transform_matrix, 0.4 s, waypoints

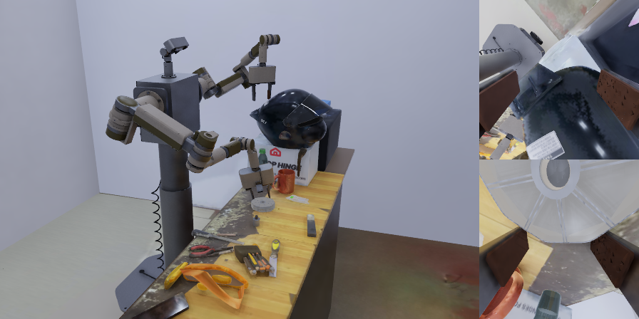R 423 49 28, 9 30 -95, -90 -38 -20, 66. L 289 470 406, -1 0 -100, 69 72 -1, 84. Camera 935 -1682 872, -32 88 -34, 94 34 0
right matrix: 0.424 -0.902 0.085 0.423 -0.873 -0.382 0.305 0.049 -0.242 -0.204 -0.949 0.028; gripper: 0.066
left matrix: -0.722 0.691 -0.013 0.289 0.691 0.722 -0.003 0.470 0.007 -0.011 -1.000 0.406; gripper: 0.084

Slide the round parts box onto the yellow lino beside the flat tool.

right matrix: 0.432 -0.898 0.082 0.438 -0.871 -0.392 0.297 0.028 -0.234 -0.200 -0.951 0.028; gripper: 0.067
left matrix: -0.723 0.691 -0.012 0.289 0.691 0.723 -0.004 0.470 0.006 -0.012 -1.000 0.406
